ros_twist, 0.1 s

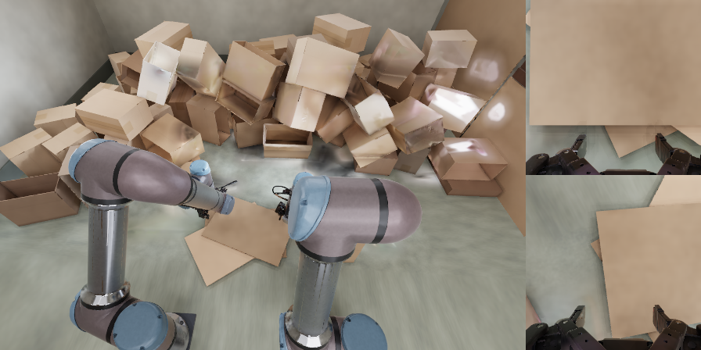R 459 -127 95, 4 9 -100, 47 88 10, 87. L 550 247 30, -1 0 -100, -94 34 1, 88. Camera -116 -35 1074, 66 3 -75, 5 -100 0

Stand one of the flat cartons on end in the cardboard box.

right_twist: {linear: {x: -0.027, y: 0.020, z: -0.044}, angular: {x: 0.01, y: 0.01, z: -0.06}}
right_gripper: {position: 0.087}
left_twist: {linear: {x: 0.002, y: -0.001, z: 0.004}, angular: {x: 0.00, y: 0.00, z: 0.00}}
left_gripper: {position: 0.088}
